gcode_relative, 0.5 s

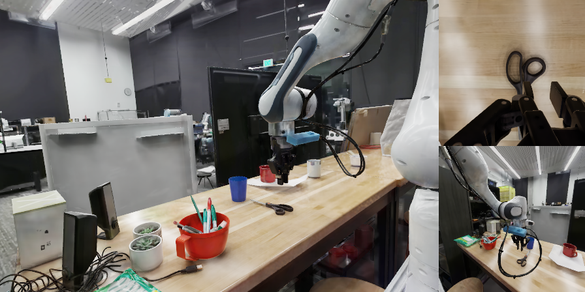R 443 -167 124, 0 -2 -100, 5 100 -2, 27. Camera -40 539 361, 75 -65 -12, -66 -75 -6

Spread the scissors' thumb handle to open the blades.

G91 G1 X1.3 Y-5.2 Z-16.3 A0.5 B0.1 C-0.4 S26.9
